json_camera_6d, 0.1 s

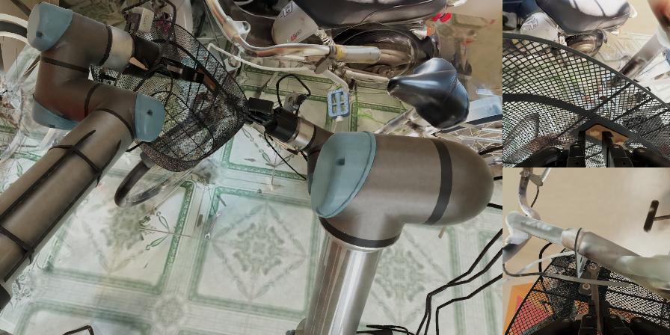R -47 -156 825, -86 -35 -37, -43 11 90, 8. L -126 -203 795, 66 7 75, 69 35 -64, 22. Camera 1304, 2 -46 -89
{"right": {"position": [-0.047, -0.156, 0.825], "rotation": [0.272, -0.930, 0.247, -0.428, 0.113, 0.896], "gripper": 0.008}, "left": {"position": [-0.126, -0.203, 0.795], "rotation": [0.304, -0.936, -0.179, 0.689, 0.346, -0.637], "gripper": 0.022}}

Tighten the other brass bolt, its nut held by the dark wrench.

{"right": {"position": [-0.047, -0.156, 0.825], "rotation": [0.273, -0.929, 0.248, -0.430, 0.113, 0.896], "gripper": 0.000}, "left": {"position": [-0.126, -0.203, 0.795], "rotation": [0.306, -0.935, -0.182, 0.689, 0.349, -0.635], "gripper": 0.022}}
